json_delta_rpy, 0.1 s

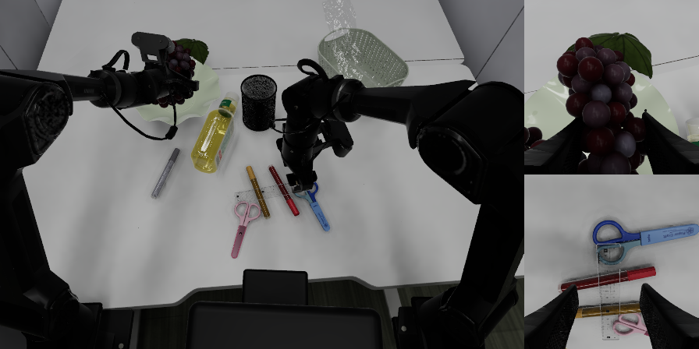R 283 -75 72, 0 0 -100, -98 -21 -1, 58. L 527 186 107, 79 -15 -59, -19 -98 -1, 52. Camera -114 -1 697, 54 -1 -84, -1 -100 1

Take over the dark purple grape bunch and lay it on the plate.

{"right": {"position": {"x": 0.2, "y": 0.3, "z": 0.5}, "rotation": {"roll": -0.1, "pitch": -0.1, "yaw": 0.0}}, "left": {"position": {"x": -0.6, "y": -0.5, "z": -3.4}, "rotation": {"roll": 0.2, "pitch": 0.0, "yaw": 0.1}, "grip": 0.11}}
